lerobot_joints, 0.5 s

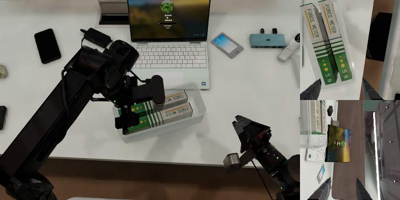R joints 15 50 6 45 -22 -90, 276 -168 182, 81 59 0, 0 0 100, 37. L joints -30 102 107 -86 11 53, 292 105 203, 3 -25 -97, -99 -12 0, 60. Camera 3 4 850, 45 9 -89, 5 -100 -7
{"right_j1.pos": 15.4, "right_j2.pos": 50.2, "right_j3.pos": 6.4, "right_j4.pos": 45.4, "right_j5.pos": -21.8, "right_j6.pos": -89.8, "right_grip.pos": 42, "left_j1.pos": -29.8, "left_j2.pos": 101.9, "left_j3.pos": 107.0, "left_j4.pos": -85.8, "left_j5.pos": 11.4, "left_j6.pos": 53.1, "left_grip.pos": 68}

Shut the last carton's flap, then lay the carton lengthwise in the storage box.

{"right_j1.pos": 15.4, "right_j2.pos": 50.2, "right_j3.pos": 6.4, "right_j4.pos": 45.4, "right_j5.pos": -21.8, "right_j6.pos": -89.8, "right_grip.pos": 43, "left_j1.pos": -29.7, "left_j2.pos": 101.6, "left_j3.pos": 106.7, "left_j4.pos": -86.4, "left_j5.pos": 11.4, "left_j6.pos": 54.1, "left_grip.pos": 69}
